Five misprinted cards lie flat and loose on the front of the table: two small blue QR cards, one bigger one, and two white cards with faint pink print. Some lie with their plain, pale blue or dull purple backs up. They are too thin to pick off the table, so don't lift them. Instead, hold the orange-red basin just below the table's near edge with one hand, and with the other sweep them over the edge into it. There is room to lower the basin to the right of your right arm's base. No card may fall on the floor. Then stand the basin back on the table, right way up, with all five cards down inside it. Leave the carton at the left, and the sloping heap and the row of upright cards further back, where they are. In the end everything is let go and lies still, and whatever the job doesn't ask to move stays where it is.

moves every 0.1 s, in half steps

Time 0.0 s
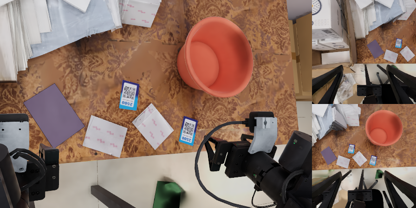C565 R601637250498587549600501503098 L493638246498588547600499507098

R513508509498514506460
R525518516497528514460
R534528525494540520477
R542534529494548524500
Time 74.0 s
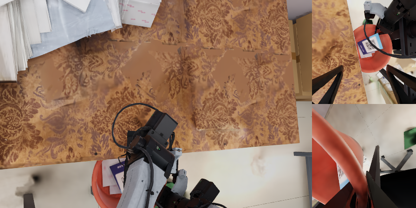C565 R603738205475595517581530451017 L571694234532593483489486402098

R564500499500492498490 L474470528510478499500
R563500489498488500490 L470476528508478501500
R570502477494490504490 L465476531508474503500
R550502480494490504490 L472484524506480502500
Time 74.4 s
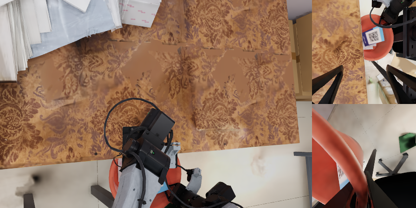C565 R614738207477595521582530451017 L568689237534593490498491400098

R548500478492488503490 L472482524506480502500
R547502470489490507490 L472478526508478503500
R559502465489492509490 L467472532510474501500
R543502469489494507490 L474476526508480501500
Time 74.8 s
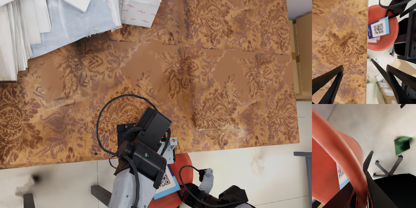C565 R628738206479595522583529453017 L564685241534594498509495401098

R541500467489492507490 L476478526508480501500
R537502463489494511490 L476480528508480501500
R548504456487496515490 L473474534510478501500
R564502455489496511490 L480476528508482499500
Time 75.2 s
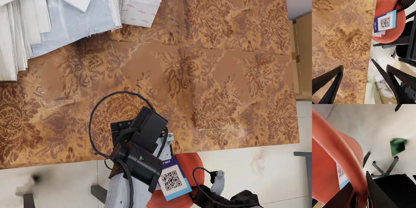C565 R640738203480596521584528453017 L561683243533594503517497402098

R564500457489494509490 L488482523506488498500
R558500456489494513490 L495492516504494498500
R552502454489494515490 L497494514
R548502454489494517490 L497494514
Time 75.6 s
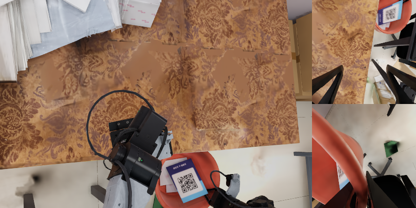C565 R656738200482596522584526453017 L560682243533594504520498402098

R548500454489496517490 L497494514
R548500456489496517490 L497496514
R548500458489496517490 L499496510
R548500458488496519490 L502498506
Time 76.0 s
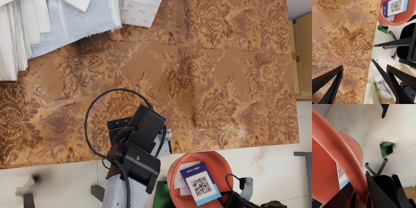C565 R670738196483596521585525453017 L559681244533594505521498402098

R546496455490498519490 L502500504
R544490455490498519490 L502500504
R536486455490500519490
R505458462490502521490
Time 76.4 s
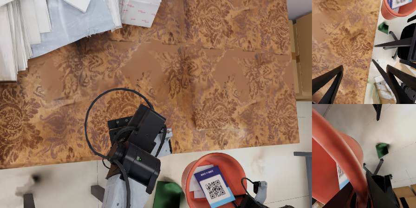C565 R685737192484596522584524452017 L560681245533594506521499402098

R476434468490504521490
R454414472490506523490
R456394474490508519490
R470376476491510513490
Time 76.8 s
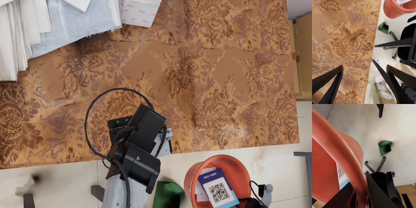C565 R682729190479595522582529451017 L560681245534594506521499402098

R478370476491512509490
R480404478491510509490
R472408480491514511490
R465406481493518513490
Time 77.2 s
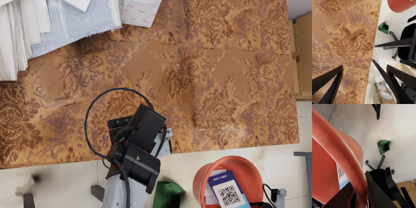C565 R682716189480596522580529447017 L560681245534594506521499402098

R465390481493524513490
R473404482493520509490
R473400488493522507490
R467398491495524510490
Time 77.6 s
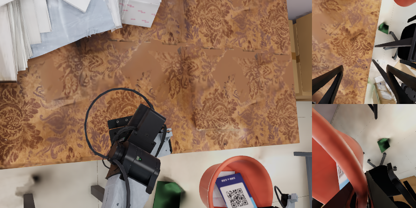C565 R681705188482596522574528440017 L560681245534594506521499402098

R462388493497528512490
R468404493497524510490
R463410513497526508490
R453416530499528508490
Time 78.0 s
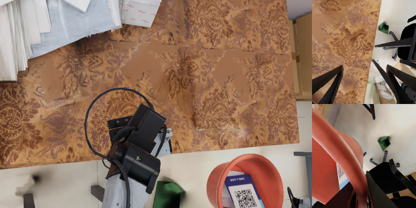C565 R679694188484596523567528431017 L560681245534594506521499402098

R448416542499530510490
R445432564499528508490
R438454579501526510490
R437474585501526512490
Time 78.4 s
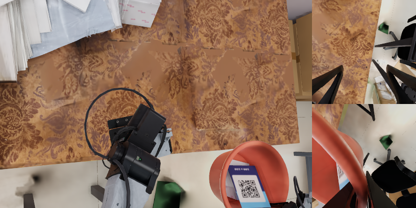C565 R673686198485596525559529425017 L560681245534594506521499402098

R457484559499522508490
R469484558500524502490
R475484564500524498490
R472482576500526496490
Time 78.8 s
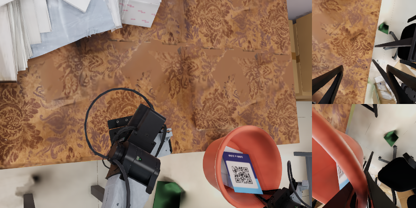C565 R666687208483595525551530420017 L560681245534594506521499402098

R479480565502520496490
R481482565502522496490
R480484569502524494490
R478486578500526494490
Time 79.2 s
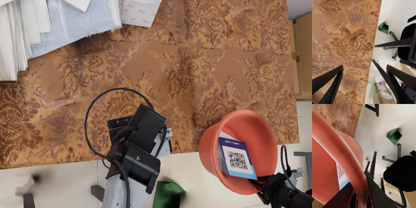C565 R661687218484595525545530416017 L560681245534594506521499402098

R485482567503520492490
R489480567503522492490
R488482571505524490490
R485482583505526490490
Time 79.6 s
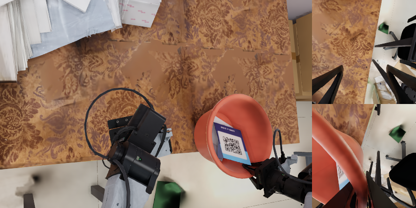C565 R657687227484595525539529413017 L560681245534594506521499402098

R490482569505520488490
R494480570505520488490
R496480574505524488490
R493480586505526486490
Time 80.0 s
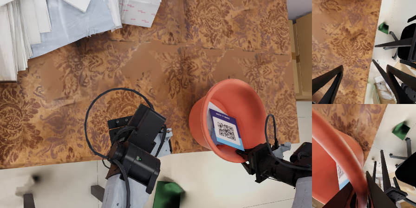C565 R650687240485596525532529410017 L560681245534594506521499402098

R498480574505520484490
R504480577505522484490
R510480579505524484490
R511480593505526482490
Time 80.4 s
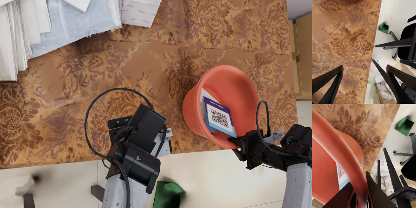C565 R643687249485596524525527407017 L560681245534594506521499402098

R517480586508520481490
R517482590510522481490
R519482594508524481490
R518482608508526481490
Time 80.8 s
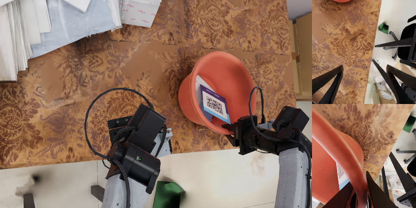C565 R639688257486596523520526405017 L560681245534594506521499402098

R520480596512520479490
R518478596512522479490
R518476596512524479490
R520476604512524479490
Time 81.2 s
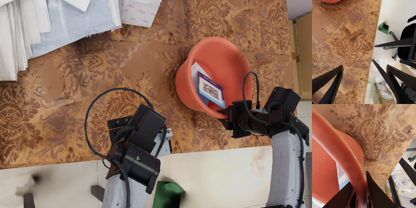C565 R635688270489597523513524404017 L560681245534594506521499402098

R519478592512520481490
R520482582514518481490
R526484572514518479490
R529484566512516479490
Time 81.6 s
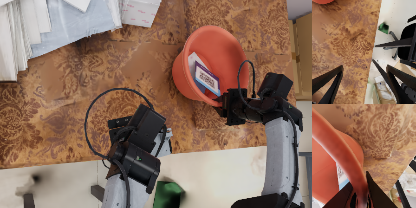C565 R632689277490597523507524403017 L560681245534594506521499402098

R533494559512512479490
R536500551512510479490
R537504541512508479490
R535508537510508479490
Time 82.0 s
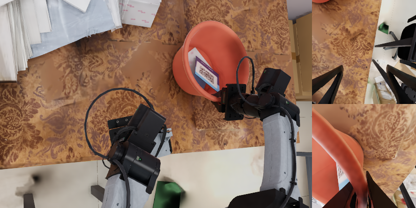C565 R632690280492597525505525403017 L560681245534594506521499402098

R533508535510506481490
R532512531508506481490
R532516529508506481490
R532520527507506483490
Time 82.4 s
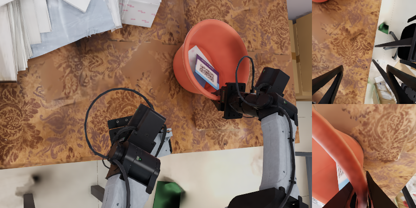C565 R632690282493596527505527404017 L560681245534594506521499402098

R530518522505506482490
R529514518503506484490
R527512514501504484490
R527512514501504484490
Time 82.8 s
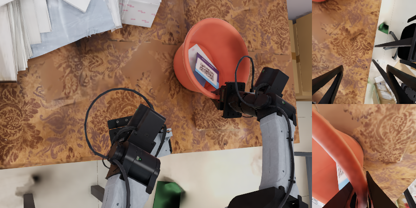C565 R632691283493596528505529404017 L560681245534594506521499402098

R527510514501504484490
R527510514501506484490
R525510512499504486490
R521508510501504488490
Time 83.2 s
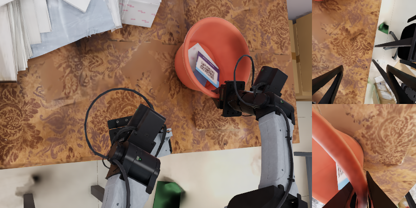C565 R634692284497596529506529405017 L560681245534594506521499402098

R518506505501504492490
R514504503498504494490
R512504503
R510502501
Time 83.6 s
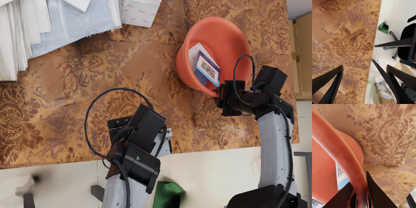C565 R634692284498596529506529405017 L560681245534594506521499402098

R510502501
R508502501
R506502502
R506502500
